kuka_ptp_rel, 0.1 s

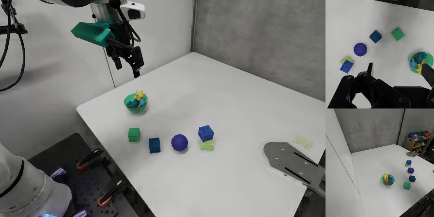R joints 8 -25 -1 -142 -1 119 1, 417 54 441, 5 1 -100, -13 99 0, 88. Camera 175 -396 730, 48 55 -68, 73 -68 -4

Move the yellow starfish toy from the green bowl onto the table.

PTP_REL {A1 3.62, A2 5.44, A3 -1.21, A4 1.84, A5 -1.70, A6 4.80, A7 0.88}
